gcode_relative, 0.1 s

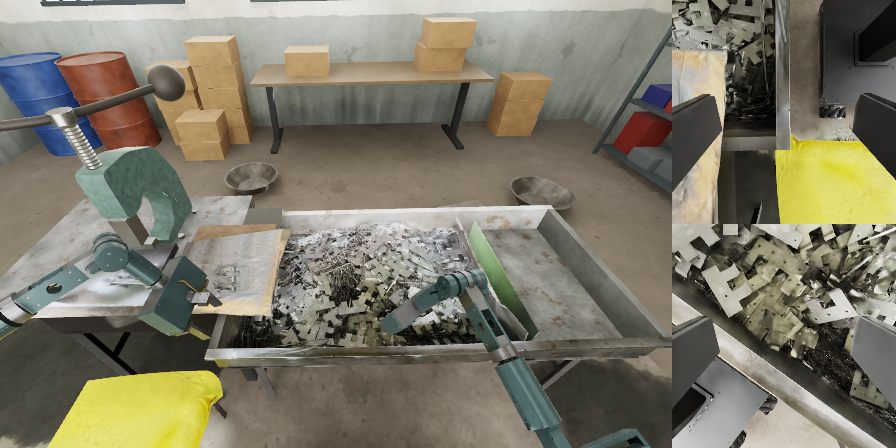R 543 -157 204, 29 22 -93, 60 -80 0, 80. L 487 318 313, 0 -40 -92, -100 0 0, 80. Base. Camera 104 0 957, 75 1 -66, 0 -100 -2

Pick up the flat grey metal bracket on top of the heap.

M100 (base) 5.1 -0.6 0.0
